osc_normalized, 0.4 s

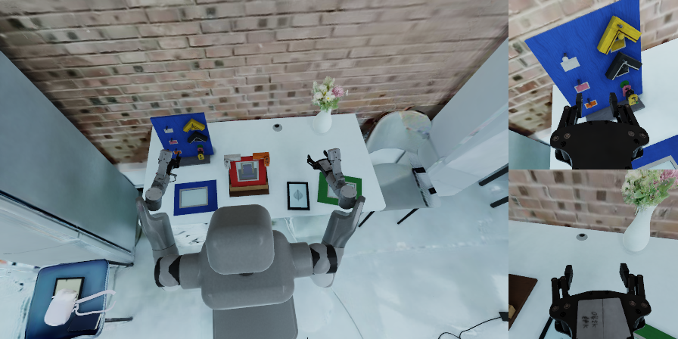R 465 -343 220, 94 21 -28, 22 -98 1, 70. L 517 303 233, 96 -13 -26, -20 -94 -27, 41. Camera -121 -28 1220, 47 -2 -88, -7 -100 -1

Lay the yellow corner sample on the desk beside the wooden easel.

[0.000, 0.000, 0.000, 0.000, 0.000, 0.000, -1.00, 0.402, -0.253, 0.046, 0.535, -0.154, 0.096, -0.16]
